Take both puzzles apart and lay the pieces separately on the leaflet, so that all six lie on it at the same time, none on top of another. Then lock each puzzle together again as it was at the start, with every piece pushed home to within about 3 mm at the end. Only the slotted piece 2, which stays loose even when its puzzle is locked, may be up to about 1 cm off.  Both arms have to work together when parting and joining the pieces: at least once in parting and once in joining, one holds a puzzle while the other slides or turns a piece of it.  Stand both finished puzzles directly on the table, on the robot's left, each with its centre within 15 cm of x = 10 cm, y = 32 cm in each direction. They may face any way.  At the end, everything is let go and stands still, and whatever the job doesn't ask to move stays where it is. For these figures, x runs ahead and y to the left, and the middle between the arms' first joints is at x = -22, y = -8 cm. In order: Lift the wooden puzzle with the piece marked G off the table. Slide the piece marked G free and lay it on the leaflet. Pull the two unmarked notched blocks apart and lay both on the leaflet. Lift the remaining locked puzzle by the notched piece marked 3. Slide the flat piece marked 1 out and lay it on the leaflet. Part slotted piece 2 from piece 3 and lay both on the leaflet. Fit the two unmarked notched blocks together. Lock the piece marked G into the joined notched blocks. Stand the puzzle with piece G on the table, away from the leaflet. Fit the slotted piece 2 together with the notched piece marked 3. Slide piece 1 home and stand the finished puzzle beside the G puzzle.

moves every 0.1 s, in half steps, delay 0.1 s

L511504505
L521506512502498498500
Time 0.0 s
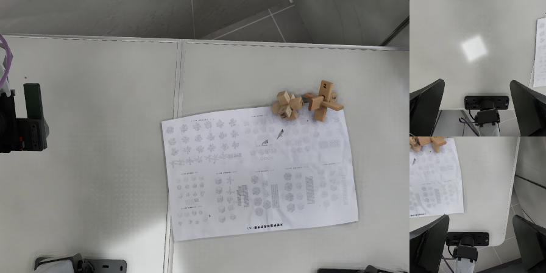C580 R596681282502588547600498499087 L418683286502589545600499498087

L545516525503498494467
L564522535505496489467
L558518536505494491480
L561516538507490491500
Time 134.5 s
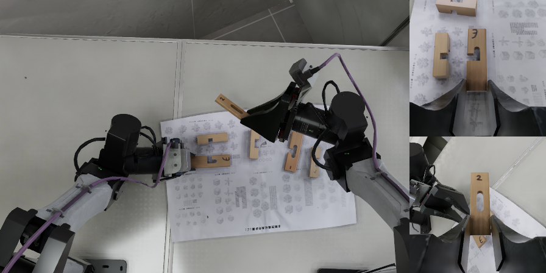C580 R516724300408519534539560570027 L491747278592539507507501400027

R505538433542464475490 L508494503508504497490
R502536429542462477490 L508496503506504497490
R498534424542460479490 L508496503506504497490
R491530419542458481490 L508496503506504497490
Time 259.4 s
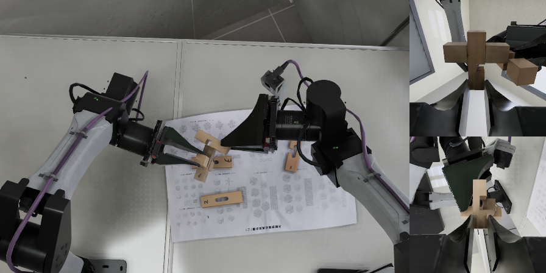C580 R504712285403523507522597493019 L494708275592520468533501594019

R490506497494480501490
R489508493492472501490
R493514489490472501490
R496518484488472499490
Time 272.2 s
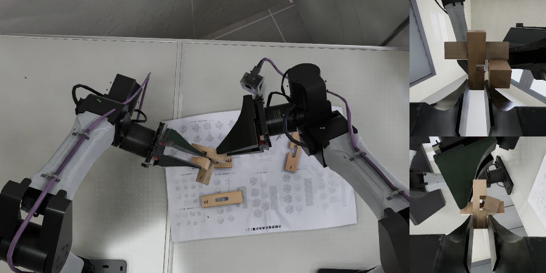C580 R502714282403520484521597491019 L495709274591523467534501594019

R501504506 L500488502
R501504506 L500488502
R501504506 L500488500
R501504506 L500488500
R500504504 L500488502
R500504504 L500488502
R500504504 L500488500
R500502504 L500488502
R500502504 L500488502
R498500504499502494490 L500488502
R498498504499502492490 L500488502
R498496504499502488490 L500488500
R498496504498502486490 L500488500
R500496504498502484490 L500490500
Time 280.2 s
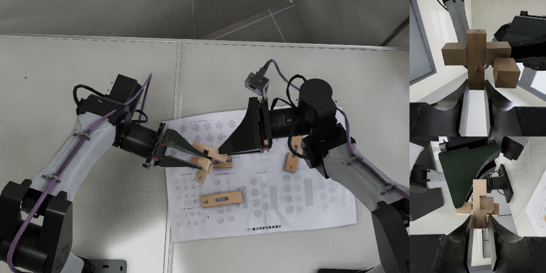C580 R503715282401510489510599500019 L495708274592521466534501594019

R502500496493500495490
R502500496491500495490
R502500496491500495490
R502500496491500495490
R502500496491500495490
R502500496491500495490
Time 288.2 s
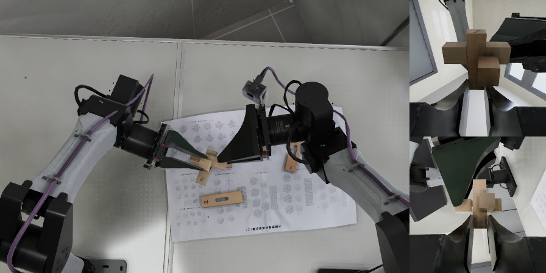C580 R502714278402513486514599494019 L496708273592521466535500594019

R500492496 L496500504
R500492496 L496500504
R500492496 L496500504
R500492496 L496500504
R500492496 L498500504
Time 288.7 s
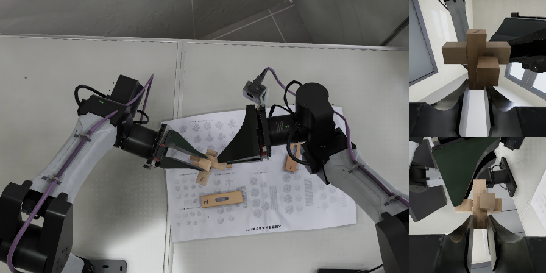C580 R502714278402513486514599495019 L495708273592521466535500594019

R500492496 L498500504
R500492498 L498500504
R500492498 L498500504
R500494500 L498502504
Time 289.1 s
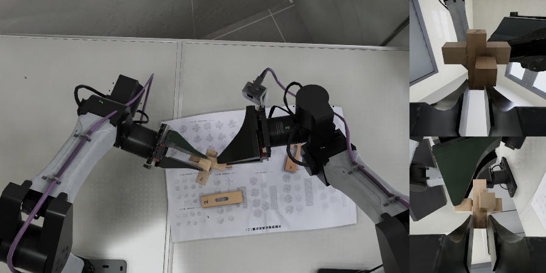C580 R502714277402512487513599495019 L495708273592520466535499594019

R502494500
R502494500
R502494500
R502494500
R502494500
R502494500
R502494500
R502494500
R502494500
R502494500
R500492500
R500490500500500500490
R500488500500502500490
R500486502
R500488500500502500490 L500506500
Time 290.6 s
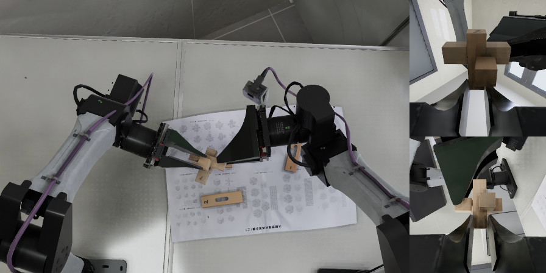C580 R502713278401512488513599497019 L495707274592519466534499594019

R498490498 L500508498
R497492494498502498490 L500508498
R497494492 L500510498
R497498488 L502510496
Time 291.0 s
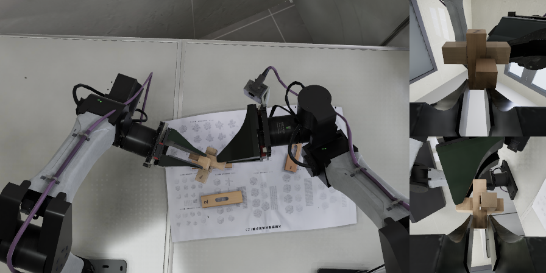C580 R502712278401512489513599497019 L495706274592518467534499594019

R494500485 L502512496499502506490
R494502481496500500490 L502512496499502506490
R491504477 L502512496499502506490
R491504473 L502512496
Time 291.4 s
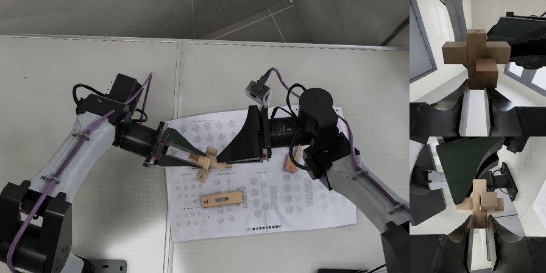C580 R502712278401513492513599496019 L495706274592518466534500594019

R489506469 L502512496
R488504467 L502510498
R491504475500496500490 L502510498
R494504485 L502508498
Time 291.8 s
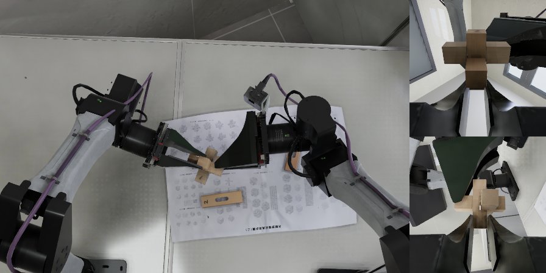C580 R501712275401513492513599496019 L495707274592519466534501594019

R494504485 L502508498
R497506488 L502508498
R497506494 L502508498
R500506496 L502508498
R500506498498494500490 L502508498
R500506498498494500490 L502508498
R500506500498494500490 L502508498
R500506500498494500490 L502508498
R500506500498494500490 L502508498
R500506500498494500490 L502508498
R500506500498494500490 L502508498
R500506500500494500490 L502506498
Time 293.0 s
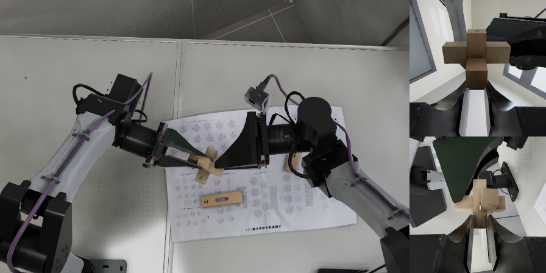C580 R501713275401513492513599495019 L495707274592519466534501594019

R500506498 L502506498
R500504498 L500504498
hold
hold
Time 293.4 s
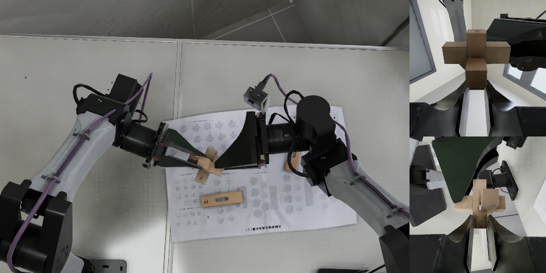C580 R501713275401513491514599495019 L495707274592520466535501594019

hold
hold
L500502500500500500530
L500500500500500500530
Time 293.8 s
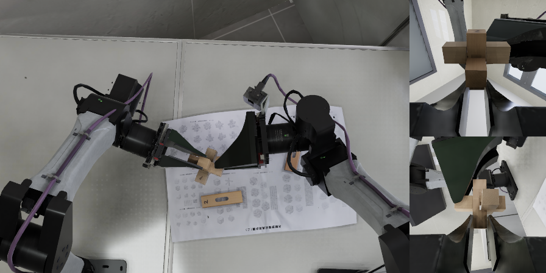C580 R501713275401513490513599496019 L495708274592521466535501594022

L500498500500500500526
R496506517502508498490 L502490500
R492508521502512496490 L502486498499500494500
R492508521502512496490 L502484500499500492500
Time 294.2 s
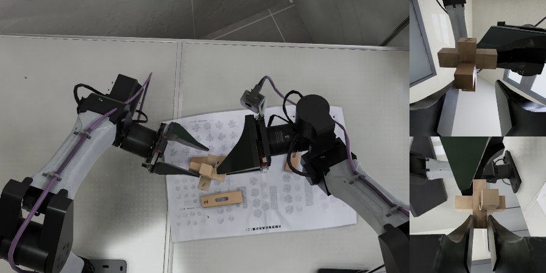C580 R502712272402511484511599496019 L495710274591523466535502594048

R494510521500512496490 L502484500499500492500
R494510519500512496490 L494482501499500494500
R494510519500512496490 L488478503500500496500
R494510519500512496490 L471474507502500502500
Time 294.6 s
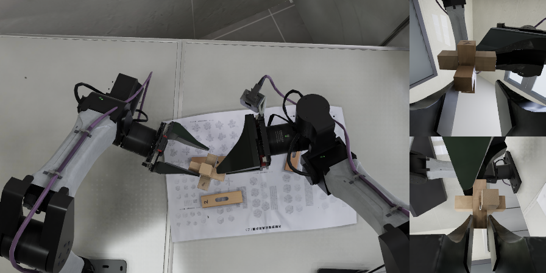C580 R502712272402511484511599496019 L494710274591524466535500593048

R494510519500512496490 L459472509503500506500
R496510517498512496490 L453470507511502507506
R498510514498510496490 L454470501517504504506
R502508518491516493490 L470474487526510501500
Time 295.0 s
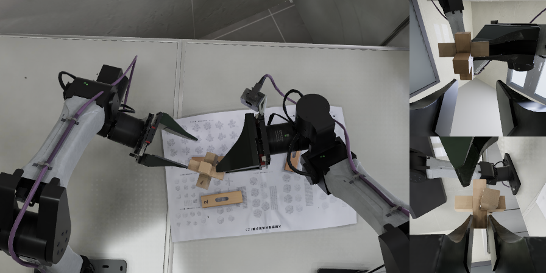C580 R501712273402511486512599497019 L487708279590531469535493593054

R506506521485520490490 L484478480532514496500
R513504529474526483490 L496478478538518494500
R520500534465534478490 L498476482543518491500
R528494539463540474490 L502474484547518489500
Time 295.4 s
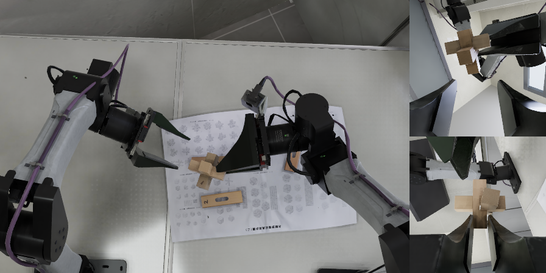C580 R502714274402515487516598486019 L485708279587538469542476588054

R533486541461542472490 L504474483549518487500
R532488539461544472490 L510474485555518484500
R534494538456544471490 L513472487561518483500
R538500534456544469490 L517472490564518481500
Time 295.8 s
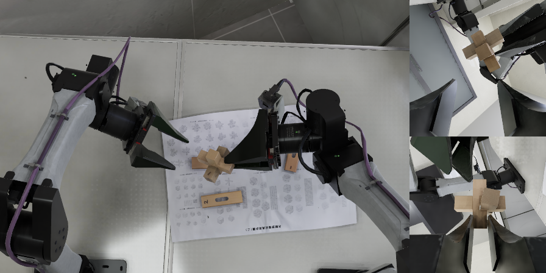C580 R507711277403524498523591467019 L484710278586541471547459578054

R540502534454544469490 L523472489566518481500
R543506527456542469490 L529476489566518481500
R545508523456542469490 L531482489566518481500
R549512521456542467490 L533488488564518479500
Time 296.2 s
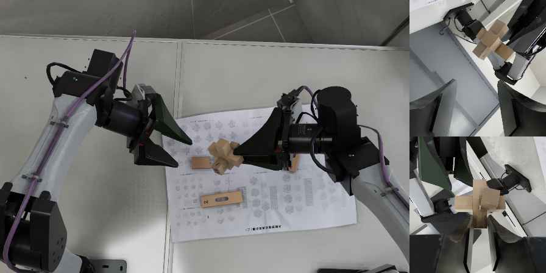C580 R512712280407536506527579445019 L487709279586545476549436559054

R550512519454542467490 L535492488562518479500
R552514514456542467490 L539496492564518479500
R553516510456542467490 L543496491566520479500
R557518504456540465490 L547494493568518476500
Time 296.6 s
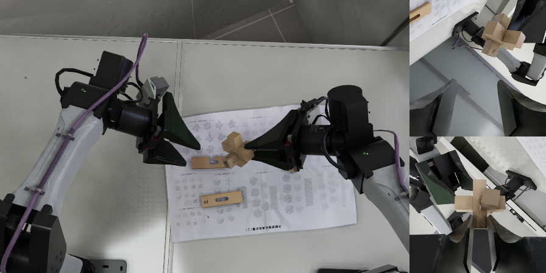C580 R518713282413549511526562426019 L491712278587546480550422538054

R559518502454540465490 L550494494568518474500
R556518500458538466490 L552494496568518474500
R554520494460536468490 L554490500570518474500
R545516491469528473490 L558490500568516474500
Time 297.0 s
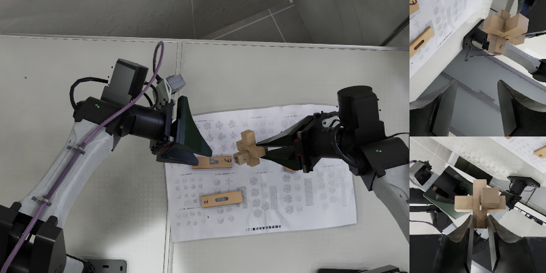C580 R524715282421561511521543412019 L497716278588545485546413514054

R538512494477524478490 L556486500565516473500
R530506497486518481490 L546478499554512476500
R524504499492514485490 L540474500546510479500
R520500500497512488490 L536472496538508480500
